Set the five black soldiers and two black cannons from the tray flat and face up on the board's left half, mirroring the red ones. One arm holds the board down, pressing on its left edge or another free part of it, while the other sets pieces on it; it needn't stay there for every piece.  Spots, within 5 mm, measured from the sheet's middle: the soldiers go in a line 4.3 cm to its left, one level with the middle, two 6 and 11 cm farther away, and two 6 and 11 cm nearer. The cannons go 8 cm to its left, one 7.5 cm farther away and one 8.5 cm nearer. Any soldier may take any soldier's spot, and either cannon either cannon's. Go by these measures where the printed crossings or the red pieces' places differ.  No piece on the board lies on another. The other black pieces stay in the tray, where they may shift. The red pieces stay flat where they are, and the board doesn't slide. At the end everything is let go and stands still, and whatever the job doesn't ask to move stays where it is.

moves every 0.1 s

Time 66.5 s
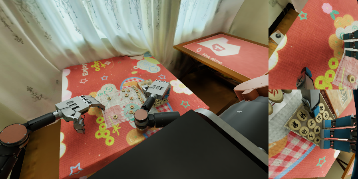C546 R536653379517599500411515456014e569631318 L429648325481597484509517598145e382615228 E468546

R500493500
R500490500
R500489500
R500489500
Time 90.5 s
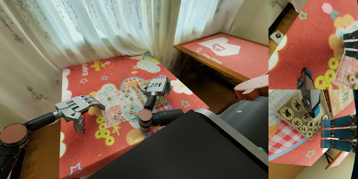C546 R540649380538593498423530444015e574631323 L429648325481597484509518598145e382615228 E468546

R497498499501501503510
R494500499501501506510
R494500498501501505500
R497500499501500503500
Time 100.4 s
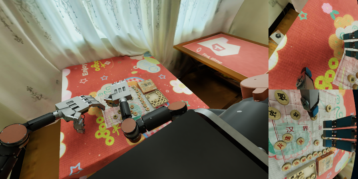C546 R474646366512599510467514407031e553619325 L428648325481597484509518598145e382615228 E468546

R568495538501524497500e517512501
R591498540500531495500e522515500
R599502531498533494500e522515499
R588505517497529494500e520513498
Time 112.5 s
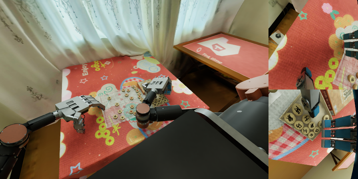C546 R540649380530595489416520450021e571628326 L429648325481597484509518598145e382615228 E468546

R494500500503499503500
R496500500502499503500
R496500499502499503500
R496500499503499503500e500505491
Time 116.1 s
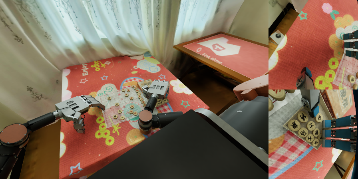C546 R535653379515599501416513447020e574633319 L429648325481597484509518598145e382615228 E468546

R500500500500500501489
hold
hold
hold
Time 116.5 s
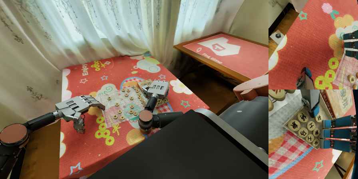C546 R535653379514599501416513447015e574633319 L429648325481597484509518598145e382615228 E468546

R500498500
R500496500
R500493500
R500490500
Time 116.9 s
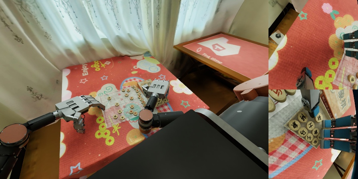C546 R535651379515599501416513447015e574632320 L429648325481597484509518598145e382615228 E468546

R500489501
R500488501
R500488500
R500489500
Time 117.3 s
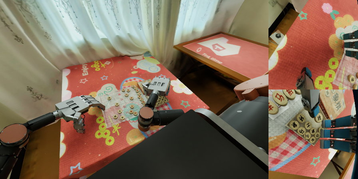C546 R535646379515599501416513447015e573631321 L429648325481597484509518598145e382615228 E468546

R500494500
hold
hold
hold
R490499503500497500500e496498502
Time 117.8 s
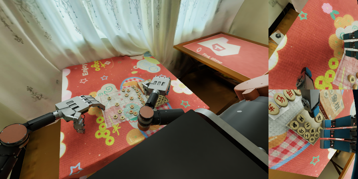C546 R535645379514599501416513447015e573631322 L429648325481597484509518598145e382615228 E468546

R462496507502488501500e490493507
R431494509503478501500e482486513
R410494506503472500500e476480517
R401496499502469500500e473476519
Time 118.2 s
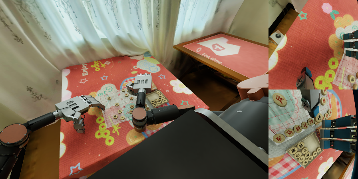C546 R500643382511599509441513420015e564624328 L429648325481597484509518598145e382615228 E468546

R405501492501469499500e474474518
R418505489500473498500e476473515
R436506489499479498500e478475512
R455506492499485498500e484480508
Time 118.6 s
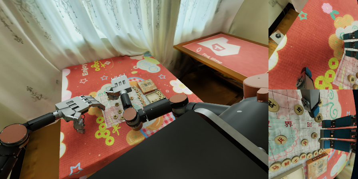C546 R467646377509599511476513404015e555614334 L428648325481597484509518598145e382615228 E468546

R476503496499492499500e490488505
R492500499e497496502
hold
hold
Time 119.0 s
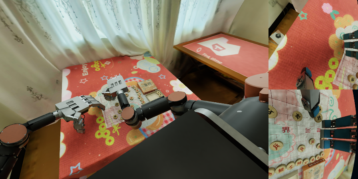C546 R463647377509599511480512403015e553611335 L428648325481597484509518598145e382615228 E468546

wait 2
R500504500
R500508500
R501509500
R501508500
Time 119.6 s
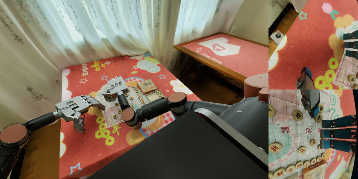C546 R463649377509599510480512403015e553612334 L428648325481597484509518598145e382615228 E468546

R500508500
R500509500
R500505500
R500503500
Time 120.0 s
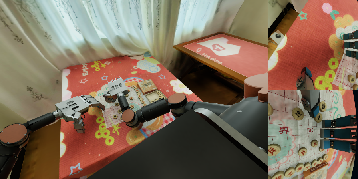C546 R463652377509599510480512403015e553613333 L428648325481597484509518598145e382615228 E468546

R500504500
R500503500
hold
R500501500500500499514
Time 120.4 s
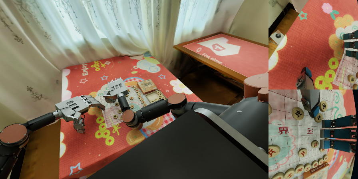C546 R463653377509599511480512403017e553613333 L428648325481597484509518598145e382615228 E468546

R500501500500500499514
R500500499500500500505
hold
hold
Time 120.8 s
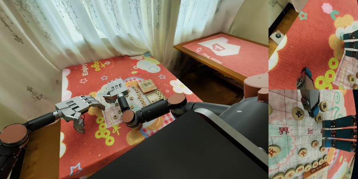C546 R463653377509599511480512403024e552613333 L428648325481597484509518598145e382615228 E468546

hold
R500498500
R500495500
R500491500
R500488500
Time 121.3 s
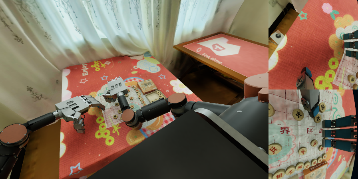C546 R463650377510599511480512403024e552612334 L428648325481597484509518598145e382615228 E468546

R500487500500500500508
R500488500500500500507
R500493500
hold
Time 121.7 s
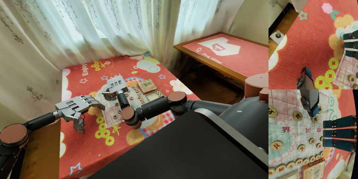C546 R463647377510599511481512403030e553611335 L428648325481597484509518598145e382615228 E468546

hold
hold
R503498503501501501500e501501500
R512493509502505501500e504505498
R525488517502511501500e506509495
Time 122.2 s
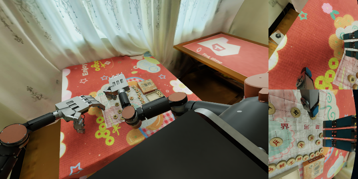C546 R467644380510599512474515404030e554613334 L428648325481597484509518598145e382615228 E468546

R538486523502516502500e509512494
R553487527501521502500e511515492
R567492527500525501500e513517490
R579500523499527499500e515518489
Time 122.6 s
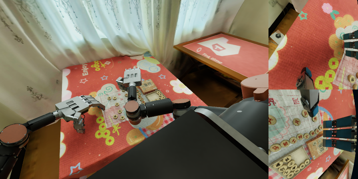C546 R494639392513599511443516420030e559619331 L428648325481597484509518598145e382615228 E468546

R587507515497529497500e515518488
R588511506496529496500e514517487
R582514497495527495500e514516487
R571515491495523495500e512513488
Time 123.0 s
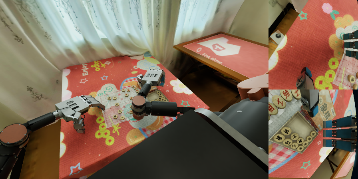C546 R532643393522597497415518450031e565626326 L428648325481597484509518598145e382615228 E468546

R553512490496517496500e509510490
R530508492497510498500e505505494
R510503497499504500500e501502498
R501500500
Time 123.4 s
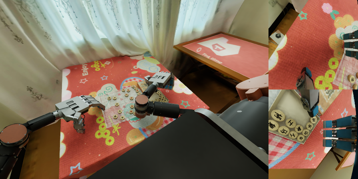C546 R543646391524597491410519461031e567629323 L428648325481597484509518598145e382615228 E468546

hold
hold
hold
R505502500497499496484
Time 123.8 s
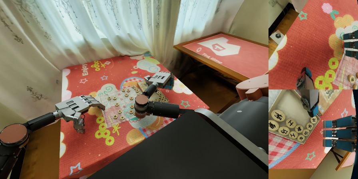C546 R544646391525596490410520460023e567629323 L428648325481597484509518598145e382615228 E468546

R510504499494498493484
R510504499494499493500
R510504500494499492500
R511503500494498492500
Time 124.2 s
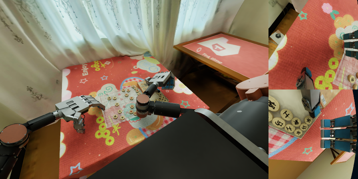C546 R548648391537591482414526456015e569629324 L428648325481597484509518598145e382615228 E468546

R511504500494499493500e507498510
R505506500496500496500e505497508
R501506501
R500505500
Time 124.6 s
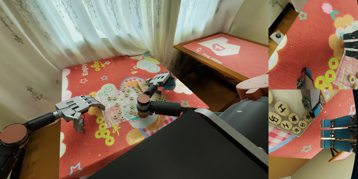C546 R550650391542588478416529455015e570628326 L428648325481597484509518598145e382615228 E468546

hold
R497501498
R494500496
R493500495
